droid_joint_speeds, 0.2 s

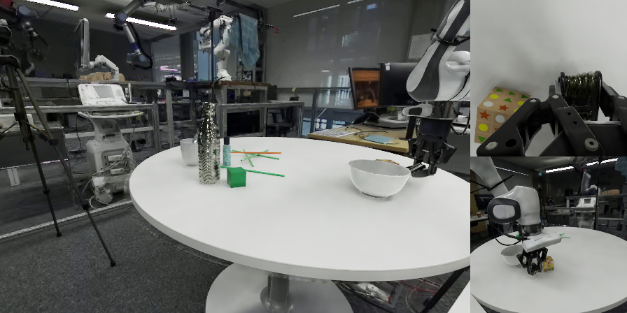R joints -13 13 -20 -147 14 159 -115, 366 -259 52, 2 0 -100, -93 36 -2, 42. Camera 106 644 285, 80 -54 -27, -55 -83 1

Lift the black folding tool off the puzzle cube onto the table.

[-0.12, 0.15, 0.09, -0.07, 0.18, 0.20, -0.19, 0.98]
